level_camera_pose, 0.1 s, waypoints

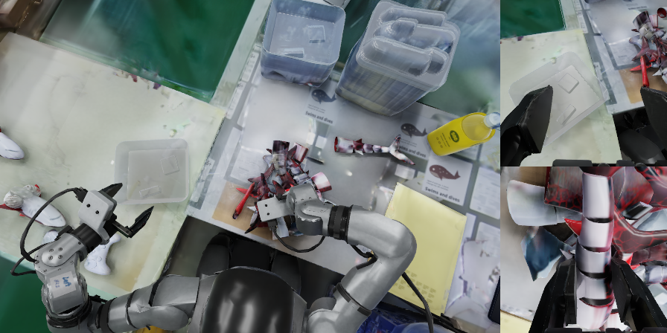R 120 783 56, 1 100 1, -25 -1 97, 29. L -230 627 57, 47 58 67, 83 -4 -55, 80. Camera 858, 2 98 20, 100 -2 0
R530696264501600501475499597029 L442657264547558567583496445080

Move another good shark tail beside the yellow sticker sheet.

R529688263501600499474501596000
